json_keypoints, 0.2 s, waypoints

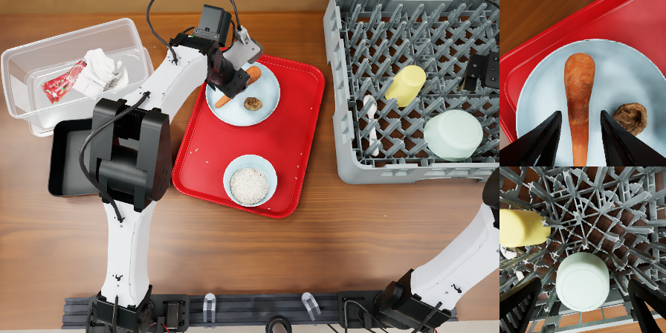R 415 -455 170, 18 -5 -98, -27 -96 0, 91. L 519 48 51, 29 -35 -89, -74 -67 2, 42. Camera 66 30 789, 30 -1 -95, -2 -100 0
{"right": {"points": [393.3, -449.4, 288.4, 429.4, -401.4, 170.4, 399.7, -508.8, 170.3]}, "left": {"points": [484.2, 90.3, 157.9, 495.6, 27.6, 51.6, 541.6, 69.2, 50.1]}}

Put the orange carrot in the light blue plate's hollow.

{"right": {"points": [393.3, -449.2, 288.5, 429.5, -401.0, 170.5, 399.5, -509.3, 170.5]}, "left": {"points": [490.3, 88.0, 201.0, 506.4, 24.0, 96.3, 551.7, 64.9, 96.0]}}
